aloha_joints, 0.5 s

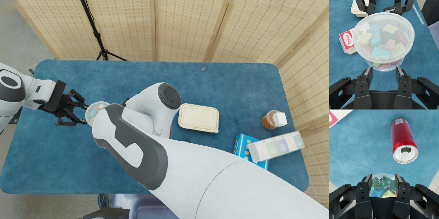R joints 31 7 14 -130 54 155 46, 422 199 214, 6 57 -82, -100 6 -3, 41. L joints 5 -4 20 -136 -33 111 90, 428 320 223, -1 -58 -82, -100 4 -2, 41. Camera 209 17 840, 40 1 -92, 9 -100 2
[0.090, -0.073, 0.342, -2.366, -0.574, 1.944, 1.568, 0.49, 0.532, 0.126, 0.244, -2.264, 0.934, 2.709, 0.801, 0.49]

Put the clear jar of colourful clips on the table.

[0.169, -0.184, 0.403, -2.540, -0.533, 2.020, 1.554, 0.49, 0.601, 0.247, 0.299, -2.136, 0.863, 2.671, 0.829, 0.49]
